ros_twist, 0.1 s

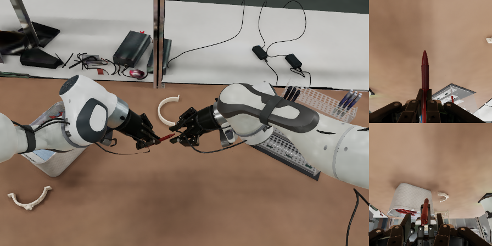R 493 -56 299, -2 77 -64, -100 -3 0, 43. L 492 0 264, 2 -64 -77, 100 3 0, 8. Camera -10 -6 1097, 57 -9 -82, -3 -100 9

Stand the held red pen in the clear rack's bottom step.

right_twist: {linear: {x: -0.004, y: 0.012, z: -0.012}, angular: {x: 0.00, y: 0.00, z: 0.00}}
right_gripper: {position: 0.044}
left_twist: {linear: {x: 0.000, y: 0.000, z: 0.000}, angular: {x: 0.00, y: 0.00, z: 0.00}}
left_gripper: {position: 0.000}
